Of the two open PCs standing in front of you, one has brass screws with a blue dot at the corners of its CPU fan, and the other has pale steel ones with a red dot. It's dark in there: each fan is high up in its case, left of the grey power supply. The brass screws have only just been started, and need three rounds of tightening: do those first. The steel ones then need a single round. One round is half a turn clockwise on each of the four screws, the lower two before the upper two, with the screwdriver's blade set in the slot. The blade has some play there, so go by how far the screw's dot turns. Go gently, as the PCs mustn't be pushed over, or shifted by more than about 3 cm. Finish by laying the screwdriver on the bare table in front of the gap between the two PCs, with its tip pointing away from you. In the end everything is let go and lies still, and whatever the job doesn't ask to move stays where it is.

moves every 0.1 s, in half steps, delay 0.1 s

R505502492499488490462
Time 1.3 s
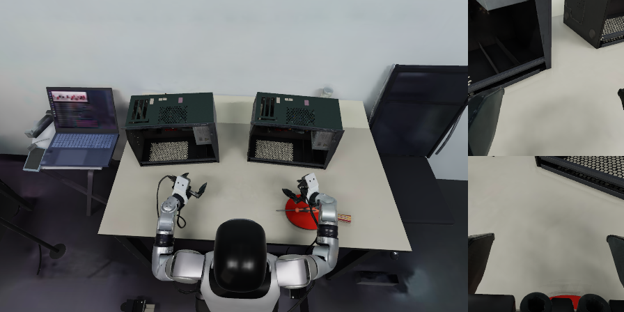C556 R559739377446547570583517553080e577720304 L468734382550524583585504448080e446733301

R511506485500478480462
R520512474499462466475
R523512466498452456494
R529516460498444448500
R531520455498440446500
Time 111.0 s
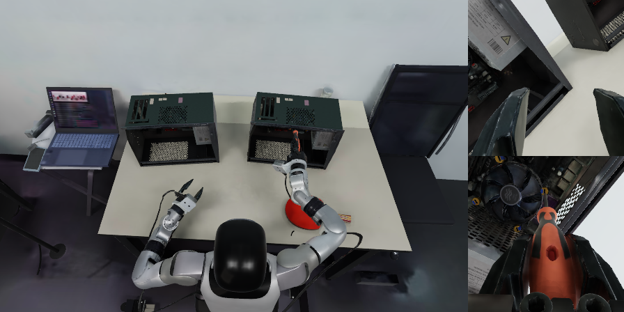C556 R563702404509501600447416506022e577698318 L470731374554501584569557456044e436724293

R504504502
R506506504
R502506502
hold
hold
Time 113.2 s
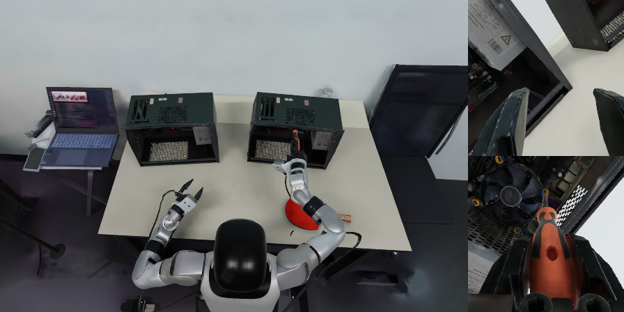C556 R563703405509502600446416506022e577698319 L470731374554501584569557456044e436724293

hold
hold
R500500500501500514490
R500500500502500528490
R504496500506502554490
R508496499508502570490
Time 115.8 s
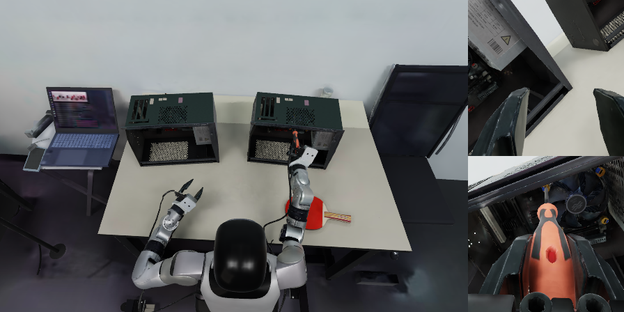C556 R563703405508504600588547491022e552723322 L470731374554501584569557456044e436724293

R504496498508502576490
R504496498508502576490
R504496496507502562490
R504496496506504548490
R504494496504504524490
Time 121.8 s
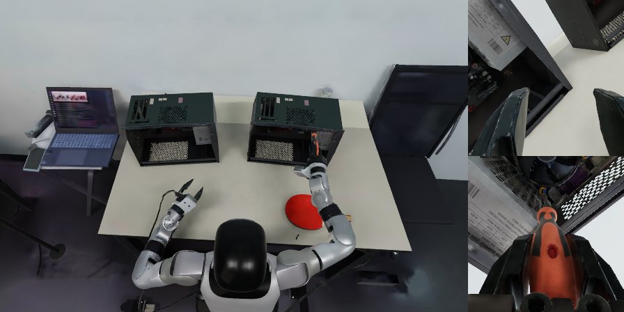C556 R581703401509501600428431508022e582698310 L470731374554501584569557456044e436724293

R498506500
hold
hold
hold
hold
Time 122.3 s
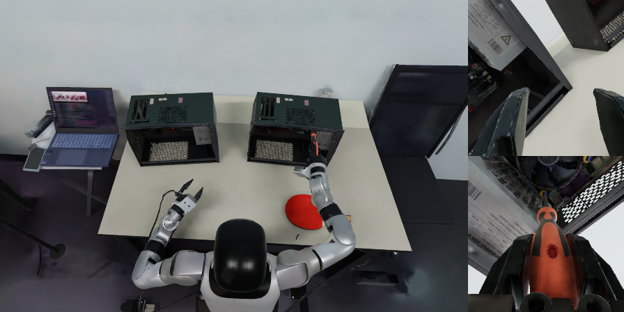C556 R580704401509502600427432508022e582698311 L470731374554501584569557456044e436724293

hold
R502500502
R504498504
R506498504
hold
hold
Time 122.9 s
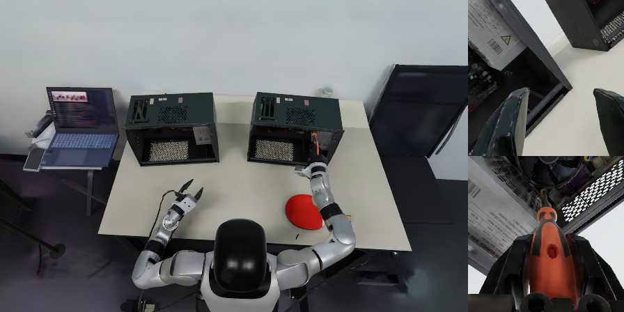C556 R581703402509502600427432508022e582698311 L470731374554501584569557456044e436724293

hold
hold
hold
R500502500
hold
hold
hold
hold
hold
R502504500
R502504500
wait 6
R502500504
R502500506
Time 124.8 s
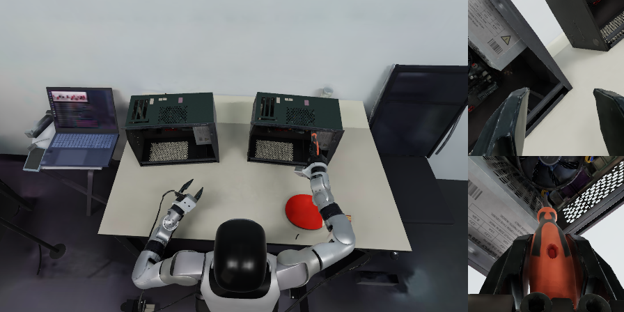C556 R581704402508502600427432507022e582698311 L470731374554501584569557456044e436724293

R500500504
hold
hold
hold
hold
R498498496
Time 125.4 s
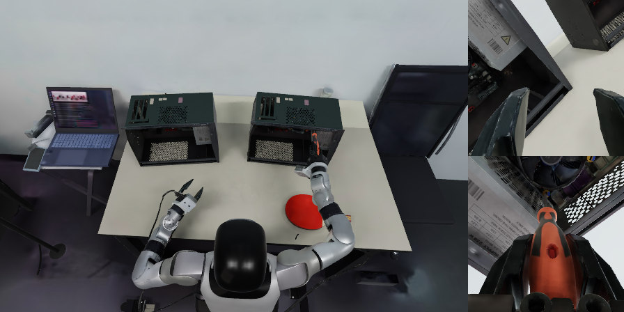C556 R582704402509502600427432507022e582698311 L470731374554501584569557456044e436724293

R497498492
R499498488
R503498488
R502494494
R502492502
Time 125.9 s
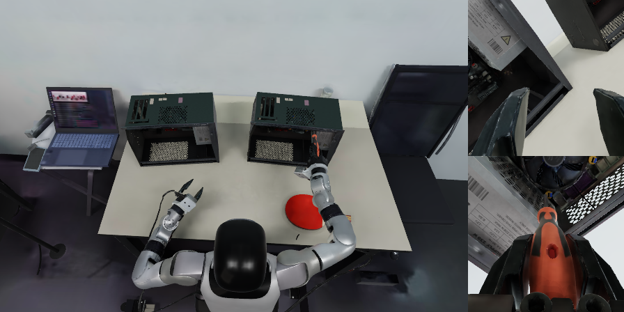C556 R582705401509503600427432508022e583698310 L470731374554501584569557456044e436724293

R504494504
R502494502
R502494500
R500494500
R500494500
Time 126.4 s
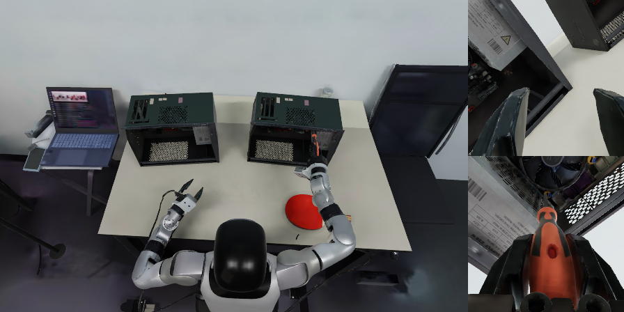C556 R581704401509503600427432508022e582698310 L470731374554501584569557456044e436724293

R500494500
R500494500
R500494500
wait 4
R502500502
R502500504
hold
R498504502
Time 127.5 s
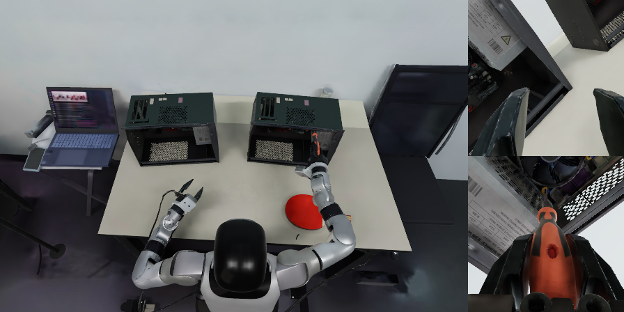C556 R582703402509501600427432508022e582698311 L470731374554501584569557456044e436724293

R496506500
R496504500
R496504500
R498504500
hold
hold
R500502502
R500502504
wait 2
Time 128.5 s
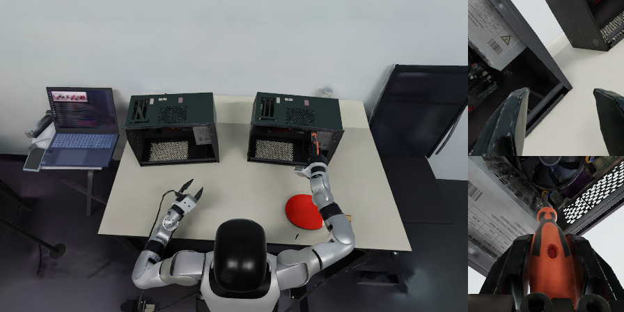C556 R581704402509502600427432508022e582698311 L470731374554501584569557456044e436724293

hold
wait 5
R500500502
R500500504
hold
hold
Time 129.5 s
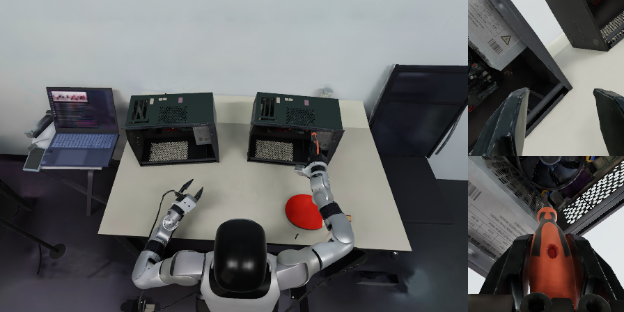C556 R581704403509502600427432508022e582698312 L470731374554501584569557456044e436724293

hold
hold
R498498500503500514490
R500498500504500528490
R504496500506502554490
R506496500508502570490
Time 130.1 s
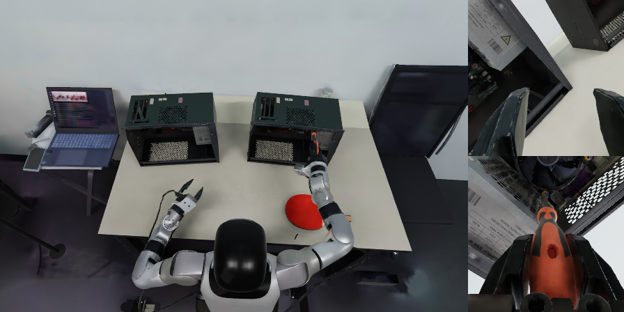C556 R581704403509502600437423507022e581700312 L470731374554501584569557456044e436724293

R508496497508502580490
R508496497509502582490
R508496497507502582490
R510496497507502582490
R510496497507500582490
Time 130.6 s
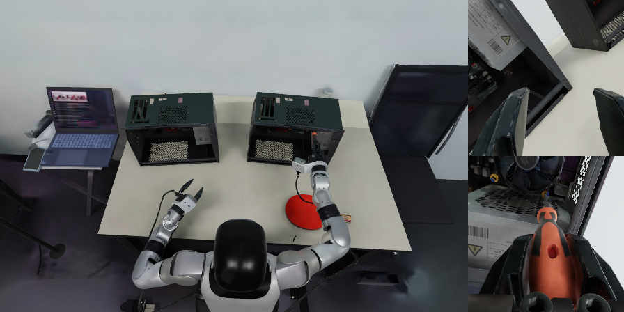C556 R581704403509501600491400502022e580704312 L470731374554501584569557456044e436724293

R510498497509502582490
R510498497509502582490
R510498497509502582490
R510500497507500582490
R510500495507500582490
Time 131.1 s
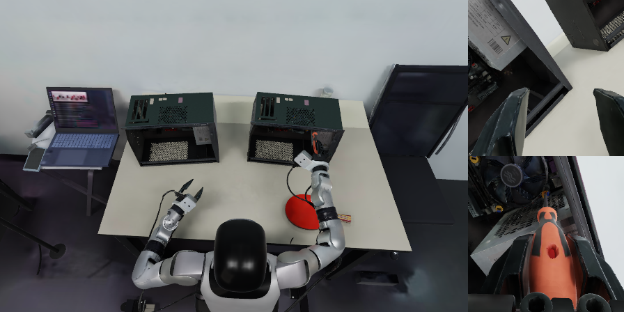C556 R581704403510501600550414496022e578709312 L470731374554501584569557456044e436724293

R510502495507502582490
R510504495506502580490
R508502495506502580490
R506502496506500580490
R504502496506500580490
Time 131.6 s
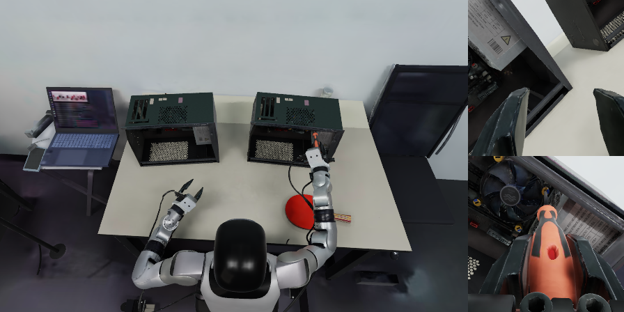C556 R582704403510503599591459492022e574714314 L470731374554501584569557456044e436724293

R504502496508500578490
R504502496508500578490
R502502496506500578490
R502500496506500578490
R502502498506500578490
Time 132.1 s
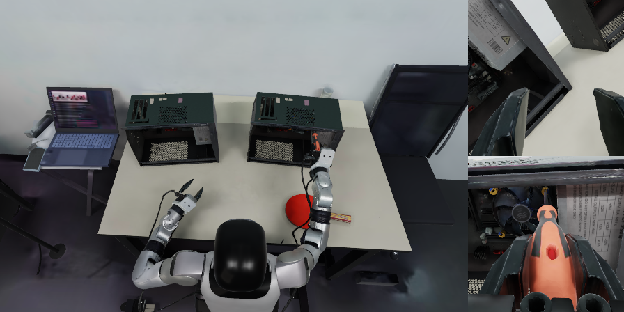C556 R581704403510503599598519490022e569719316 L470731374554501584569557456044e436724293

R500502498508500578490
R500502498508502578490
R500500496508502576490
R500500496506500576490
R500498496505500562490
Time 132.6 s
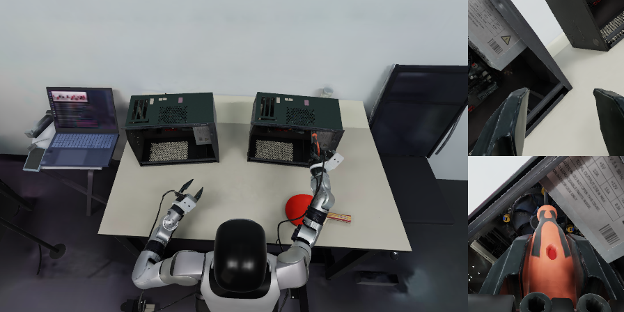C556 R581704403509503600569572492022e563721320 L470731374554501584569557456044e436724293

R500498498504500548490
R500498498502500524490
R500498498501500510490
R498496498
R498496498
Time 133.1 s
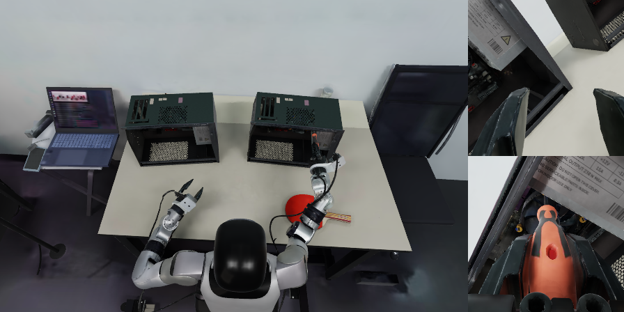C556 R582704403508503600551586493022e560721321 L470731374554501584569557456044e436724293

hold
hold
hold
hold
hold
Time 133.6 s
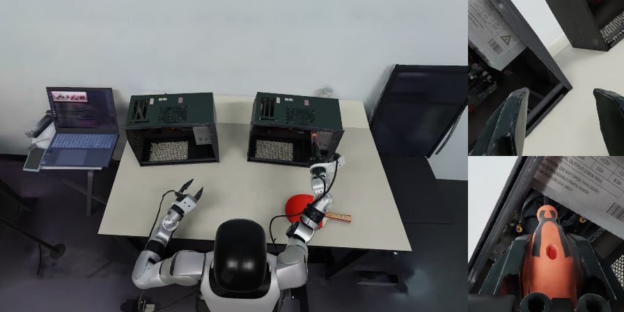C556 R581703403509504600551586492022e560721321 L470731374554501584569557456044e436724293

hold
hold
R502498498501500484490
R502498494500500470490
R499500490497500468490
R497500488498500472490
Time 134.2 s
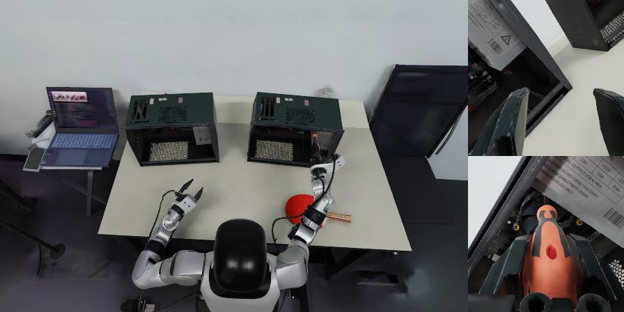C556 R583704401511504599561578490022e562722319 L470731374554501584569557456044e436724293

R487496491496498448490
R479494494493496418490
R474500498492496396490
R466504499491494388490
R460510501491494382490
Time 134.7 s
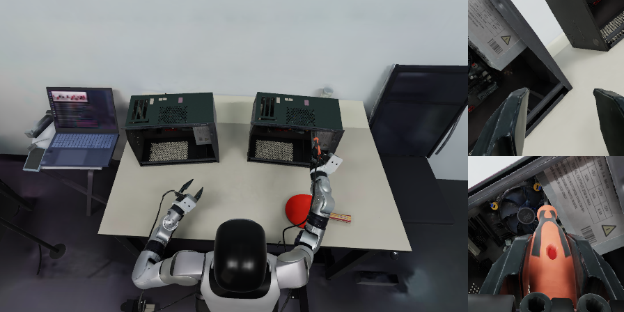C556 R581706399512505599595530487022e567722314 L470731374554501584569557456044e436724293

R458512501490494378490
R456516504490496374490
R456518504490496372490
R456522504488498371490
R458524503488500371490
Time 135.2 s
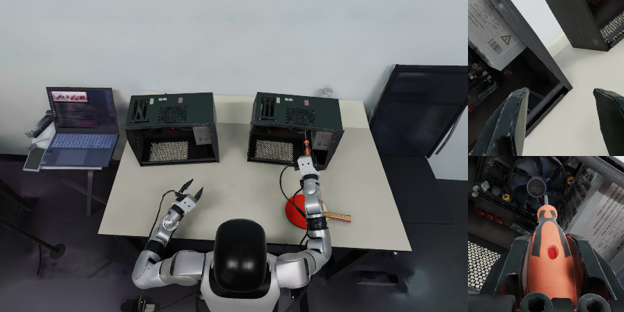C556 R572712399510503599578438494022e573719310 L470731374554501584569557456044e436724293

R462522505490502370490
R468518507492502370490
R475518508492502372490
R479516508492504372490
R489514509494506376490
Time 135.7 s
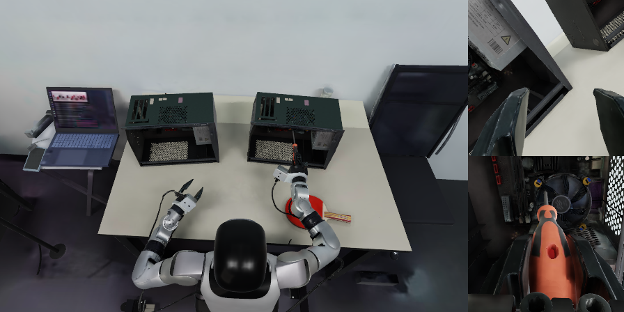C556 R563719400506504600492400504022e576712313 L470731374554501584569557456044e436724293

R497508510496506380490
R505500512497506386490
R509494511497506392490
R515488513502506430490
R515482515507506467490
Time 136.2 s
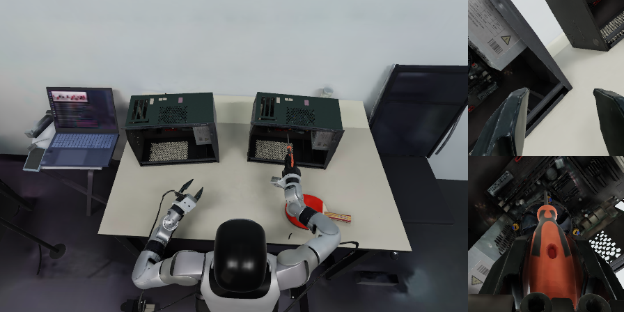C556 R561723401506505600422438508022e575706318 L470731374554501584569557456044e436724293

R513478513507506493490
R509470511510506499490
R507468509510506501490
R509468509510506501490
R509468509510506501490
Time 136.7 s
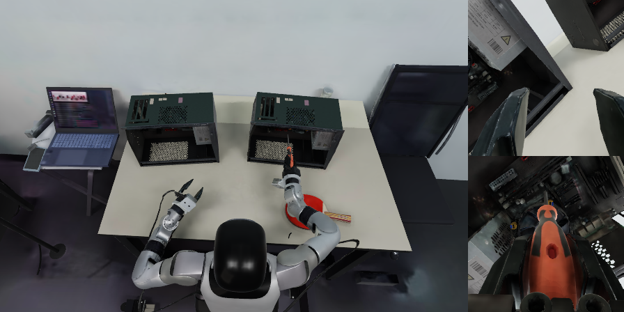C556 R562725402506506600420441509022e575706318 L470731374554501584569557456044e436724293

R509466509510506501490
R509472507510506501490
R504482506506502500490
R504492502
hold
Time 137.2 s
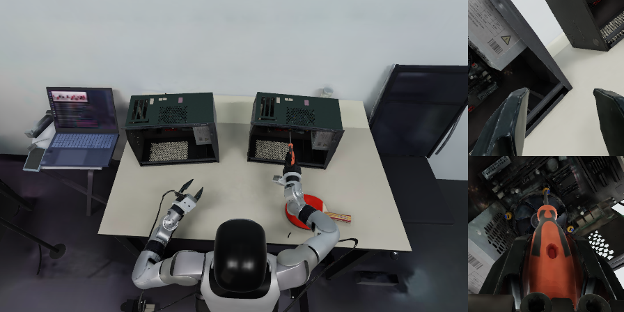C556 R562721403509502600420440508022e575706319 L470731374554501584569557456044e436724293

hold
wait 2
R500498502500500504490
R502498504501500510490
R502500504501502510490
R500504502498502506490
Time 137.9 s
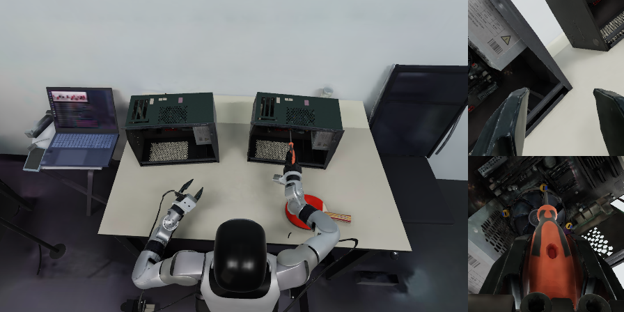C556 R563719403509501600422438507022e575706319 L470731374554501584569557456044e436724293

R500508500
R500506500
R500506500
R500506500
hold
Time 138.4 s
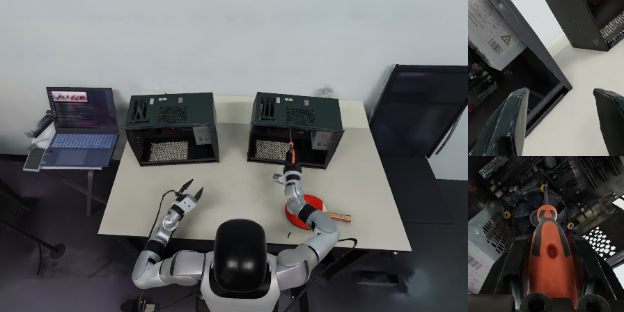C556 R563720404509502600422437508022e574706319 L470731374554501584569557456044e436724293

hold
hold
hold
R502502500
R502500502
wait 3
R496500502
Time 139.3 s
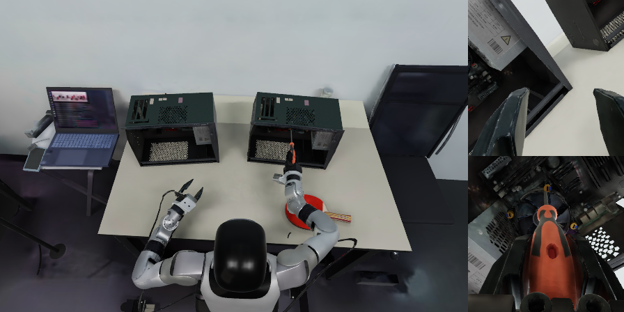C556 R563720404510502600423437509022e574706319 L470731374554501584569557456044e436724293

hold
hold
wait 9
R498498500
hold
hold
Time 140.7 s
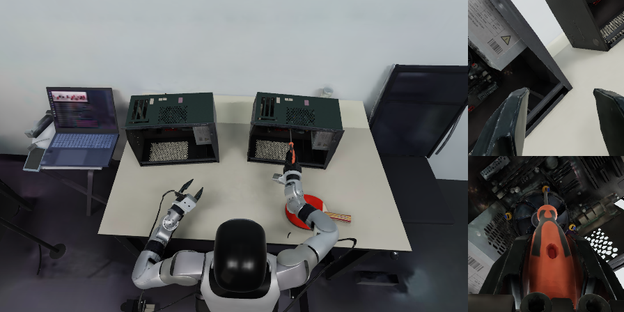C556 R563720404509502600423437508022e574706319 L470731374554501584569557456044e436724293

hold
hold
R500500502
R500500504
R498500504
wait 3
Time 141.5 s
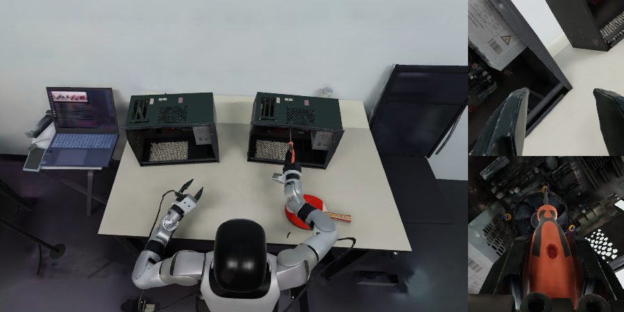C556 R563720404509502600422437509022e574706320 L470731374554501584569557456044e436724293

R500500502
R500500504
R500500504
hold
hold
hold
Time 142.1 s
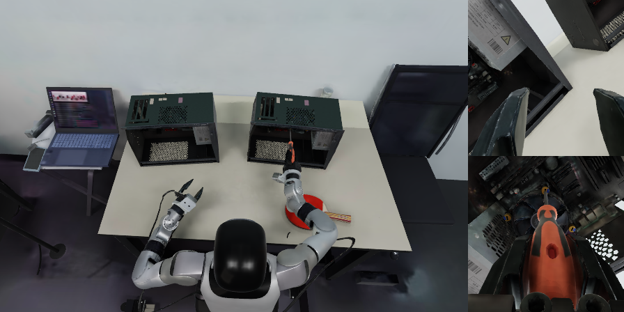C556 R563720405509502600423437509022e573706320 L470731374554501584569557456044e436724293

R500500500503498514490
R502500500504500528490
R502500498506500550490
R504498500507500566490
R508498499506500576490
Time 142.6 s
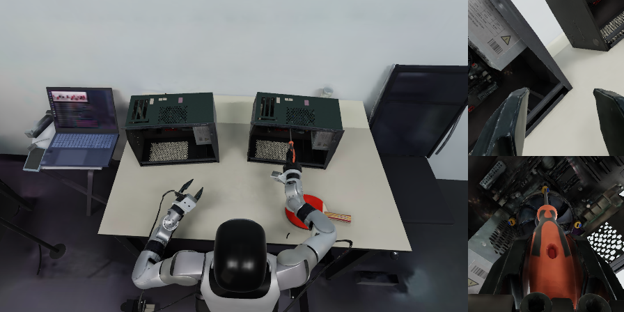C556 R563721405509501600440420506022e573709319 L470731374554501584569557456044e436724293

R508498499506500580490
R508498497506500580490
R506500498506502580490
R506500498506502580490
R506500498508500580490
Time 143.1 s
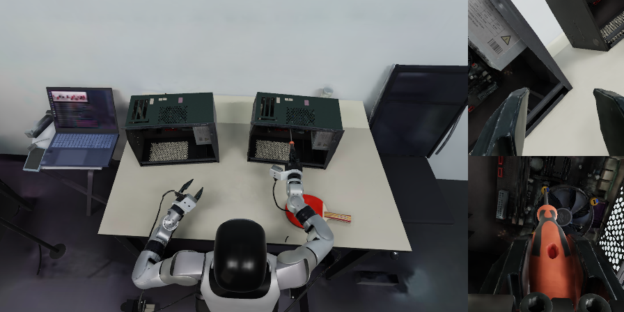C556 R563721405510502599496400502022e572714317 L470731374554501584569557456044e436724293

R506500498508500578490
R506500498508500578490
R508502497508502578490
R508502497508502578490
R508502497508500578490
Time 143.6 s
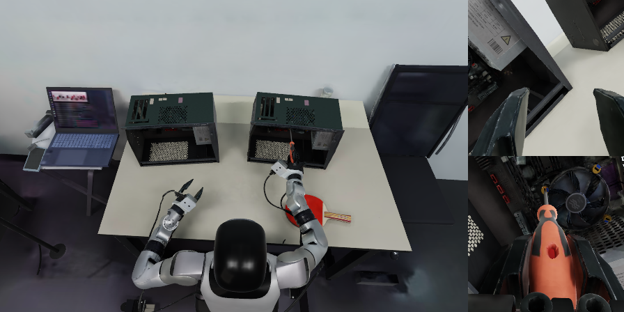C556 R563721405511502599554416496022e569720315 L470731374554501584569557456044e436724293

R508502497506500578490
R506502498506500578490
R506502498508500578490
R504502498508500576490
R504502498508500576490
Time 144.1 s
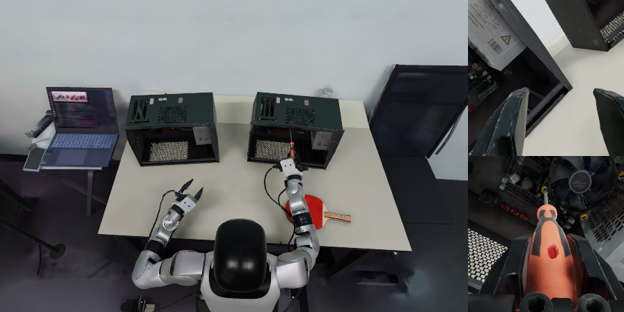C556 R563722405510503599592461492022e564725314 L470731374554501584569557456044e436724293

R502502498508500576490
R502502498508500576490
R502502498508500576490
R500502498508500576490
R500502496508500576490
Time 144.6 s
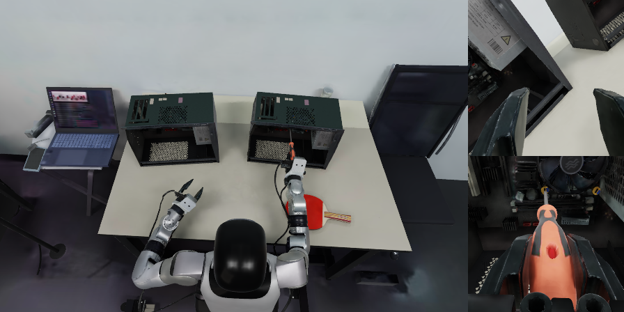C556 R562721406510503599597520490022e557728315 L470731374554501584569557456044e436724293

R498500496508500576490
R498498498508500576490
R498498498506500576490
R498498498505500562490
R498496498506500548490
